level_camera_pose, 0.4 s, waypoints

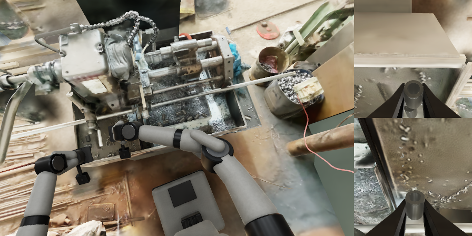R -231 827 178, -3 96 27, -99 1 -16, 19. L -407 849 73, -7 98 20, -97 -2 -26, 20. Camera 986, 0 96 28, 100 0 0
R442707294497596527401501484019 L398712268493598520403498474020

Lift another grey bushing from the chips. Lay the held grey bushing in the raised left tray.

R439714297495597526402500482000 L398715269494598521403500474000
